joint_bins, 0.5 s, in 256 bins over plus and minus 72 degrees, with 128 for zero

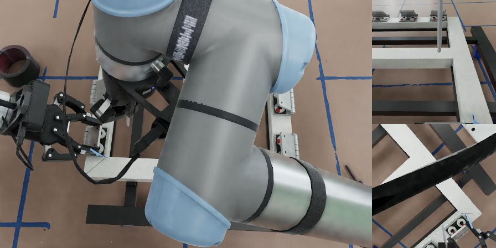R joints 27 -26 102 -112 108 -152, 364 93 318, 4 18 -98, -71 70 10, 5. L joints -37 -103 -94 -168 -127 0, 368 190 160, -3 -74 -67, -100 5 -1, 54. Camera 154 9 798, 35 -2 -94, -1 -100 1

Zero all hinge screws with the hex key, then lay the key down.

141 111 137 151 144 200 1 117 134 116 133 117 126 191
